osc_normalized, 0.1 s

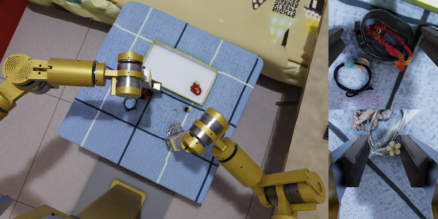R 365 -105 26, 6 8 -99, 73 -69 -1, 33. L 475 99 24, 2 1 -100, 30 -96 0, 77. Camera 299 -74 1057, 13 6 -99, 42 -91 0

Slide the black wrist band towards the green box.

[0.060, 0.003, 0.112, 0.005, -0.010, 0.022, 0.61, -0.002, -0.008, -0.018, 0.000, 0.000, 0.000, -0.74]
